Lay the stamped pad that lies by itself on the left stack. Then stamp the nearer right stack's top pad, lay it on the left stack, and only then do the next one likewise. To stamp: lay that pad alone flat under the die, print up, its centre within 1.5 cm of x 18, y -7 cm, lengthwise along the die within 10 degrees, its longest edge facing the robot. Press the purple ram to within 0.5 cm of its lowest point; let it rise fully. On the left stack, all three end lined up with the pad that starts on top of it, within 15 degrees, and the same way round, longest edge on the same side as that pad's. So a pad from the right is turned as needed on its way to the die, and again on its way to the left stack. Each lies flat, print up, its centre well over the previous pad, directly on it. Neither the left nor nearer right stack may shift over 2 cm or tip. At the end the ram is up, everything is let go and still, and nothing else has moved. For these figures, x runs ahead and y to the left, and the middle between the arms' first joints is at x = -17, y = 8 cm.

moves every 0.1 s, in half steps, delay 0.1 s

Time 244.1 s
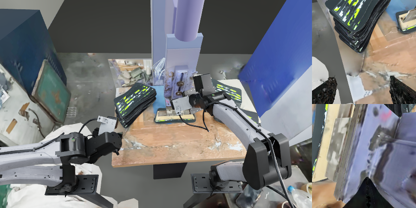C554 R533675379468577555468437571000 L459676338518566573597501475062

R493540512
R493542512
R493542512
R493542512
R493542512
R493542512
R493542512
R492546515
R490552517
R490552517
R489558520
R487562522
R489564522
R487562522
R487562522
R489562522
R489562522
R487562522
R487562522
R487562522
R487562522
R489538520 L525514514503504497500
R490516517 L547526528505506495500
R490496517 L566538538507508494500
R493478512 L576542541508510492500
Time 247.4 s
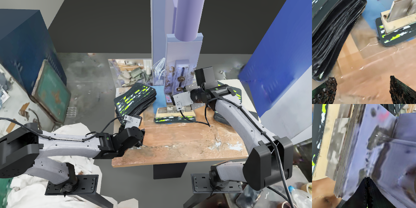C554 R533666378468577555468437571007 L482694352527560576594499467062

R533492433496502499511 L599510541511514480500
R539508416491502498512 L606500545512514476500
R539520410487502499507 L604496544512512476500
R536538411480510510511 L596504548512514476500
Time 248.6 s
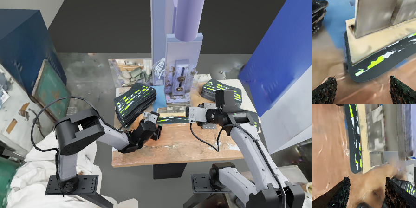C554 R546676359463577553512448584045 L503707367540551576591492458062

R502552499480538547500 L524486506504508491500
R501550504480538547505 L524486506504506491500
R502552506480538547505 L522486506504506493500
R500554508480538547505 L522488506504506493500
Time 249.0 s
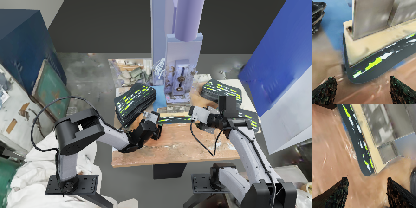C554 R548683360459574554538460584049 L503707367540551576590491458062

R500558508479538545500 L522488506504506493500
R501556510479538545505 L522488506504506493500
R499554513479538545500 L522488506504506493500
R500552516480540547500 L522488506504506493500
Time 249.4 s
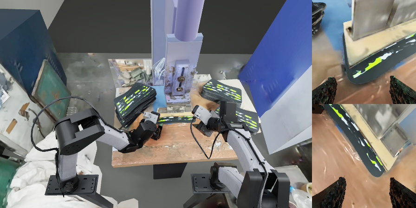C554 R549692362455571554559478578054 L504707367541550576590491457062

R499550517480540547500 L518490505502506493500
R497546519481538545505 L511494503
R497538519485534542505 L505498503
R496528516489528534500
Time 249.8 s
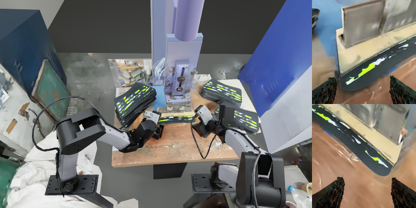C554 R550701365452568555575499566058 L506705368544548576589489455062

R496520516493522527500
R496514514495514520500
R494516510496510514500
R495518505495508512500
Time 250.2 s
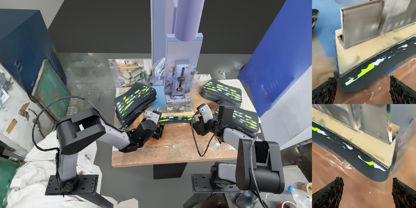C554 R550703368451565558580507560059 L506705368544548576589489455062

R495518504496506509500
R495520504496506509500
R494518500496504507500
R495514495496504507500
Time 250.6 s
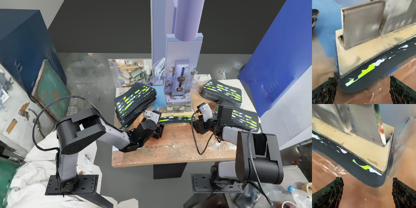C554 R550704371452564559582509557059 L506706368544548576589489455062

R493510491495502505500
R495510489495502505500
R494512487495502505500
R494512487495500504500
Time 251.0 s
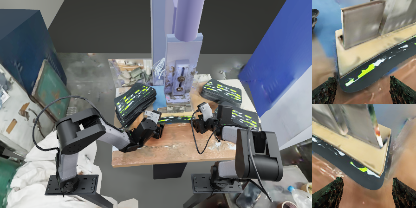C554 R551704372452563560582510556059 L506705368544548576589489455062

R494514485495500504500
R493514483493500504500
R496514485493500504500
R494514485493500504500
R494514485493500504500
R493514483495500504500
R494514485495500504500
R496514485495500504500
R496514485493500504500
R493514483493500504500
R493514483493500504500
R493514483493500504500
R493514483493500504500
R493514483493500504500
R495514483493500504500
R493514483493500504500
R493514483493500504500
R493514483493500504500
R493514483493500504500
R495514483493500504500
R494516493495500505500 L498504507
R494520502498500507500 L496506516
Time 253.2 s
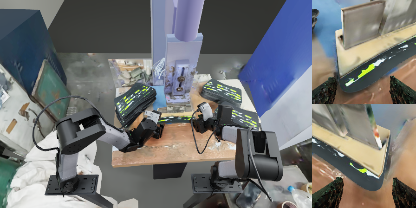C554 R550704372451563560582510556059 L506706368544548576589489455062

R494520508500500508500 L496508522
R495514512505502509500 L496508522
R494508510507500509500 L500506515
R494508508507500509500 L503506510
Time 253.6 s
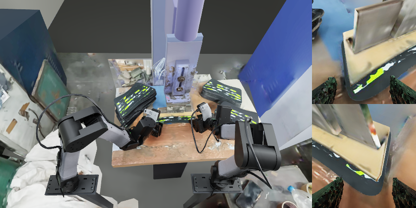C554 R550707374450562560582512556059 L505707372543548576589489456062

R494510502504500507500 L505508505
R495512497502500506500 L505508505
R496514495 L503510503
R496516495 L503510503
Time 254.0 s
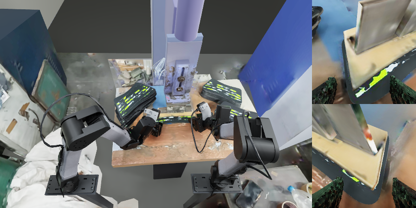C554 R550708376449559562582512556059 L505709373544548576589489456062

R498518492 L501512504
R497518490 L501518502
R497520488 L498522499
R498522484 L495528497
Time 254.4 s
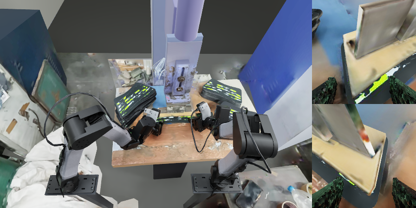C554 R550709377449558563582511557059 L506709374545546577589488455062

R497522482495502504500 L494528493495500505500
R499522480493502504500 L492528494495500505500
R499522480490502503500 L492528492494500508500
R498522478488502503500 L489528491494500508500
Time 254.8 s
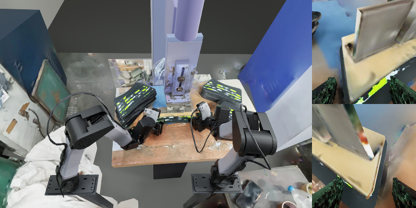C554 R549709378448556564582509557059 L507709375545544578589487455062

R498522478488502503500 L489528491492500508500
R498522478488502503500 L489528491492500508500
R498522478488502503500 L489528491492500508500
R498522478488502503500 L491528490492500508500
R498522478488502503500 L491528490492500508500
R498522478488502503500 L491528490492500508500
R499522480488502503500 L490528488492500508500
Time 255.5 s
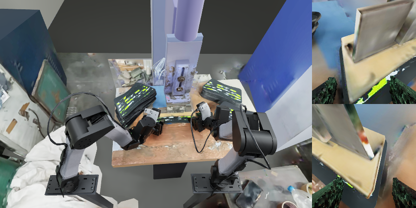C554 R549709378448556565582509557059 L507709375545544578589487455062

R499522482488502503500 L489530489492500508500
R499522482488502501500 L491528490492500508500
R499522482488500501500 L489528491492500508500
R499522482488500501500 L490528488492500508500
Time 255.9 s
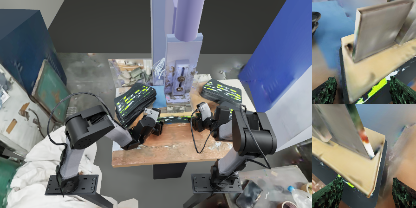C554 R549709378448555565582509557059 L507709375545544578589487455062

R499522482488500501500 L490528488492502508500
R499522482488500501500 L489528491492500508500
R499522482488500501500 L489528489492500508500
R499522482488500501500 L489528491492500508500
R499520482488500501500 L489528491492500508500
R499520482488500501500 L489528489492500508500
R499520482488500501500 L489528489492500508500
R499522482488500501500 L489528489492500508500
R499522482488500501500 L490528488492500508500
R499520482488500501500 L489528489492502508500
R494518485490502501500 L497530488492500508500
R488516487491504498500 L505532488493500510500
R483518484491504498500 L511532487493498510500
R478520479491504498500 L513532486493498510500
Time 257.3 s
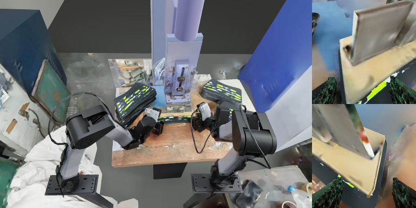C554 R549709378448555566582510556059 L508709376545544578589488455062

R477518477489502499500 L513532478493498510500
R478518473488502501500 L514530475492500508500
R487526466483504499500 L507530473491498511500
R490534455479506498500 L505530472491498511500
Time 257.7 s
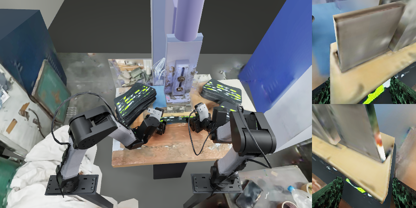C554 R547709377450555567583508555059 L510709376542544579590490458062

R496544441467512493500 L501532465493490510500
R501552429455518488500 L499532459493484510500
R498552418449518487500 L497540443490482515500
R495550408447518488500 L493548431484484519500
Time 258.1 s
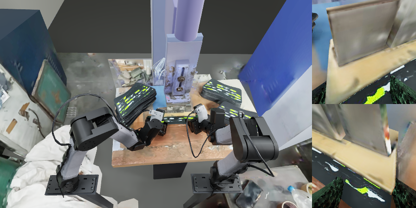C554 R546709374457561567586507550059 L510709374535544583593493465062

R489548401446504492500 L488556418471488523500
R482544397449490496500 L480562406457492524500
R480542398449482497500 L479556396446494521500
R477540396451476495500 L475554380439494519500
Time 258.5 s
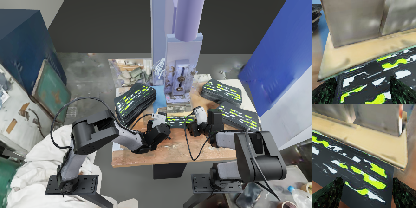C554 R546709368461569561588509546059 L510709368524550583597496475062

R476538392452470493500 L473550373436494518500
R473536387452468493500 L472546369435492514500
R472534385452466493500 L471542367435492512500
R470532384452464493500 L473538366434490510500
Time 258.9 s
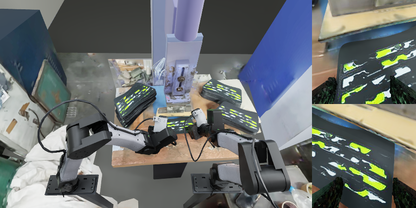C554 R545709362461576552585508552059 L509710358517565574598494482062

R470530386455464494500 L478532369437488505500
R468526386455464496500 L482526374440486502500
R468524386460464499500 L484522382452484499500
R467520389463464502500 L490514391463484494500
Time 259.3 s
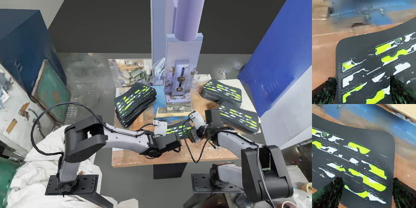C554 R543709356460581542579507561059 L508710347511577563599493490062

R467520389466466505500 L491514393473484493500
R466520387467466507500 L490512397477482492500
R468520386469466509500 L491512399479480491500
R468520384471466508500 L489510401481480493500
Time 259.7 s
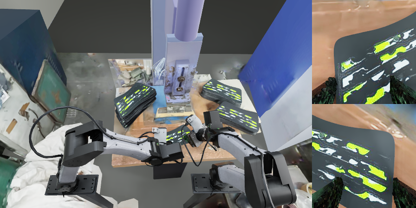C554 R541709350457583536573509567059 L508710336509579561600491497062

R469518388471466508500 L489510408481480493500
R472518393471468508500 L488510420484480494500
R477518401471472508500 L489510437486482496500
R479518410475476507500 L492510450488484495500
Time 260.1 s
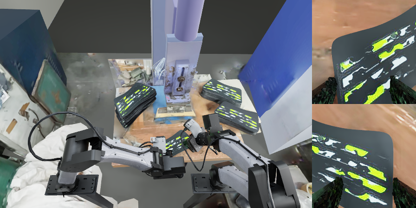C554 R539709343454583530567511573059 L508710325508582557599487505062

R481518418476478504500 L495512458493486496500
R483518424476480504500 L498512463495488495500
R484516428476480504500 L501512466495490495500
R484516428479480506500 L504512468495490495500
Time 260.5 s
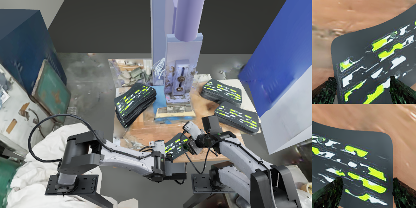C554 R538709341453583529564511576059 L508709321507582556598485509062

R484516428479480506500 L504512468495492495500
R485516430479482506500 L504512468495492495500
R483516432479482506500 L503512474495494495500
R486516435477484506500 L504512478495496495500
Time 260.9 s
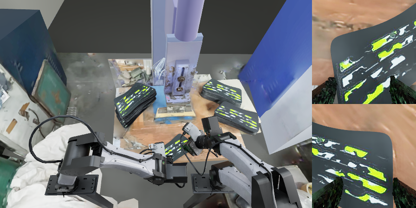C554 R538709340452583528563510577059 L508709319507582556598484512062

R487516437477484506500 L503512482495496497500
R487514437479484506500 L503512482497496497500
R485512440479486506500 L503512482
R485512440479486506500 L503512482
